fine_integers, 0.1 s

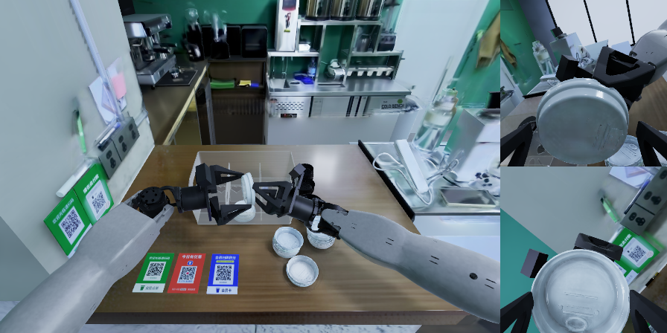R 619 47 232, 18 93 33, 60 17 -79, 80. L 614 76 235, 20 -98 1, -93 -20 -32, 89. Base. Camera 155 60 635, 81 0 -58, 0 -100 0
61878,4661,23229,-12363,-2467,-6760,8012,61434,7608,23465,12081,-13588,15914,8922,0,0,0

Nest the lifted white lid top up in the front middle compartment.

61890,4667,23205,-12376,-2466,-6763,7549,61538,7539,23456,12133,-13636,15890,9000,0,0,5
